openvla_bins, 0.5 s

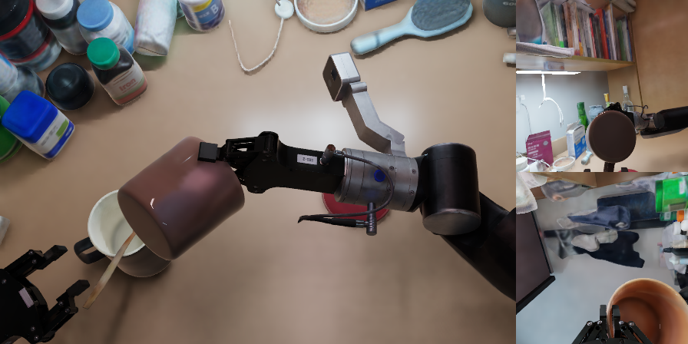R -49 -16 696, -99 -14 -10, -15 45 88, 7. L -204 106 718, 78 -63 -7, 59 76 -26, 38. Camera 884, -16 -33 -93

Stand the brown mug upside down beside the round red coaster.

99 132 114 88 121 152 0 128 128 128 128 128 128 136
